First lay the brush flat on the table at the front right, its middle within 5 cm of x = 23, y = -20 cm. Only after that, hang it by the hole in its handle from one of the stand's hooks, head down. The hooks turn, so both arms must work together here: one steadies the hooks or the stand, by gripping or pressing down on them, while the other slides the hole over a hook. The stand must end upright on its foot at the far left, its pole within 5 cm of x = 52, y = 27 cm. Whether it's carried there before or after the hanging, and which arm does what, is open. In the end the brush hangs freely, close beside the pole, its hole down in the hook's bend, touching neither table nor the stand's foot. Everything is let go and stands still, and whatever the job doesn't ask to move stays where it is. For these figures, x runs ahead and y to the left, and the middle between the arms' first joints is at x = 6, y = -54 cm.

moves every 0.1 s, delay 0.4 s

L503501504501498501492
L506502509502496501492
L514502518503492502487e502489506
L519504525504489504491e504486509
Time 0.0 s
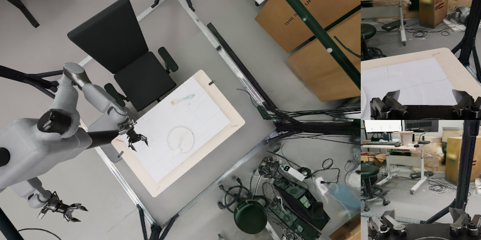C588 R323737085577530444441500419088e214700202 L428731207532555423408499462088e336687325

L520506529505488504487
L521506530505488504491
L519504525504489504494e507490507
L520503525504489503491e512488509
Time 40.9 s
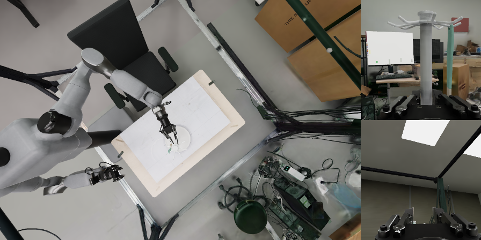C588 R422670189575440526534501406031e277723149 L491689220545502411411499454019e382665333

L525487512498495498490
L532487516498494497490e508508495
L519488508498497498490e505507496
L519488507498497498490
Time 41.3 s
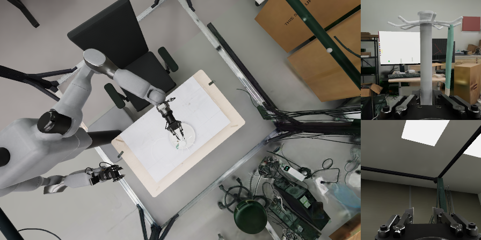C588 R422670189575440526534501406031e277723150 L501689226552502414414499448019e385665333

L524488510498496498490
L531487516498494498490
L519488509498497498490
L519488508498497498490
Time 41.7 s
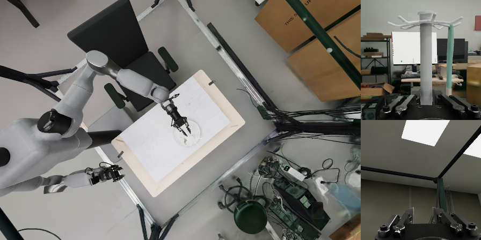C588 R422670189575440526534501406031e277723150 L512689232558502418418500442019e387667331

L525489510498495498490
Re499502505 L532487515498494497490
Re499503506 L519487507498497497490
L519488508498497498490
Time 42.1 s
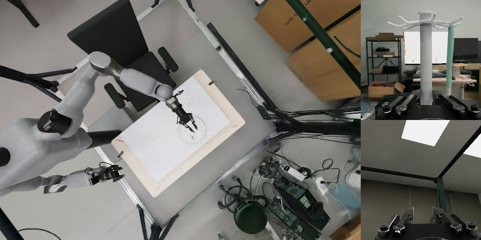C588 R422670189575440526534501406031e277724151 L521689239564503423423500436019e391666330

L525490510497496498490
L527490512498495497490e514504492
L525492511498495497490
L523493509498496498490
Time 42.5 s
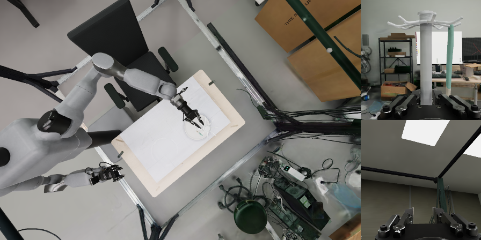C588 R422670189575440526534501406031e277724152 L531689245569502428428500431019e396666328

L519491506498497498490
L515491504498498498490
L512491502498499498490
L510492501498499497490
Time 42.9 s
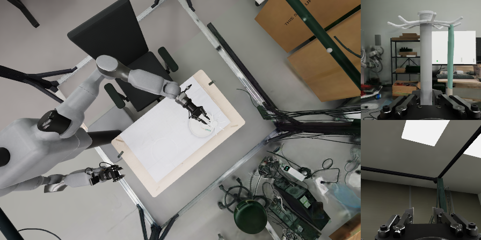C588 R422670189575440526534501406031e277724152 L542691251575502433433500425019e400667325

L508492500
L506494499499500498490
L505495499
L504496499499499499490
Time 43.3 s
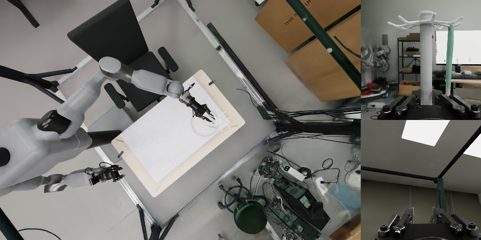C588 R422670189575440526534501406031e277724152 L548692255577502436436500423019e404666323

L503497499
L501499497
L499500497
L499500498
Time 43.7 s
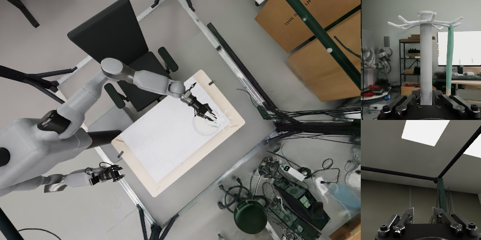C588 R422670189575440526534501406031e277724152 L550692256578501437437501422019e406666322

L499500498
L499500498
L498500498
L498500498
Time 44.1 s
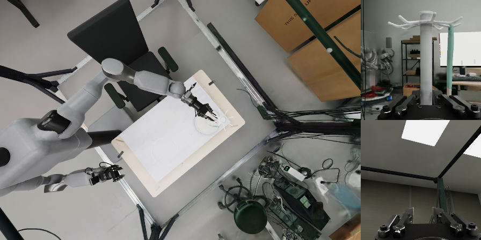C588 R422670189575440526534501406031e277724152 L551692256579500438438501421019e407666322

L498500498
L498500498
L499500498
L499500498
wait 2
L499500499500500500514
L499500499500500500514
L500499500500500500511
L501498501
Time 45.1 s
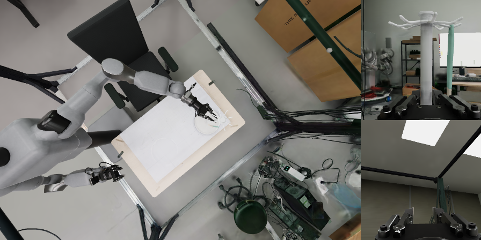C588 R422670189575440526534501406031e277724152 L551692256578500438438500422019e407666322

L499495503
L496493505
L489491508
L485488511
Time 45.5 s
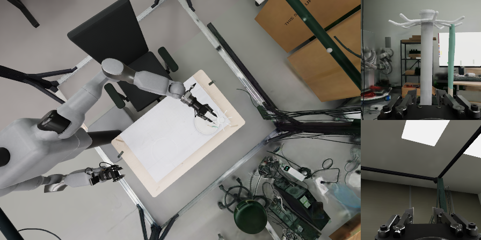C588 R422670189575440526534501406031e277724152 L550693255578500438438500422031e406666322

L481483515
L478480517
L479481516
L482483514
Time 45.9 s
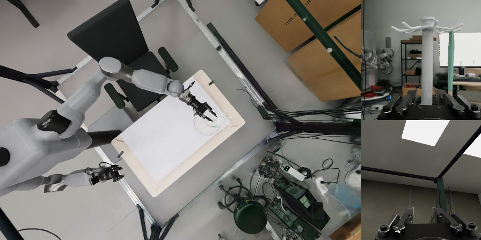C588 R422670189575440526534501406031e277724152 L548690258578500438438500422031e403667324

L487487509
L491491506
L495495501
L498497500
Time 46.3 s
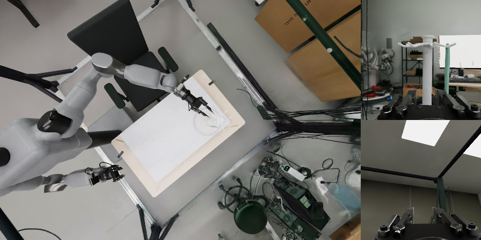C588 R422670189575440526534501406031e277724152 L540684265578500438438500422031e393667329

hold
hold
hold
hold
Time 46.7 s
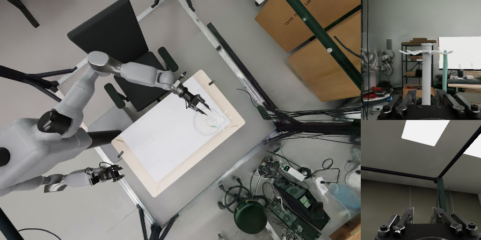C588 R422670189575440526534501406031e277724152 L537681267578500438438500422031e389668330

hold
hold
hold
hold
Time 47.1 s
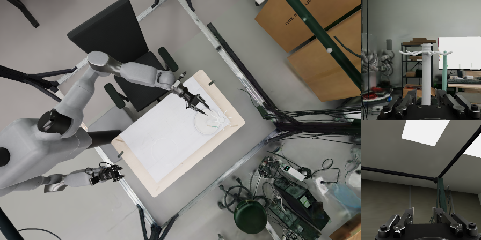C588 R422670189575440526534501406031e277724152 L537681267578500438438500422031e389667330

hold
hold
hold
hold
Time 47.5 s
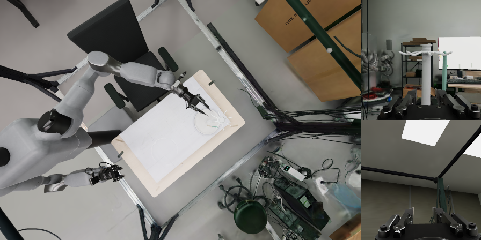C588 R422670189575440526534501406031e277724152 L537681267578500438438500422031e389667330

hold
hold
hold
hold
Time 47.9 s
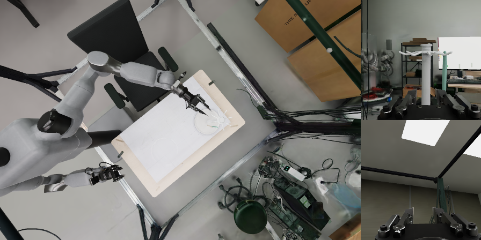C588 R422670189575440526534501406031e277724152 L537681267578500438438500422031e389667330

done
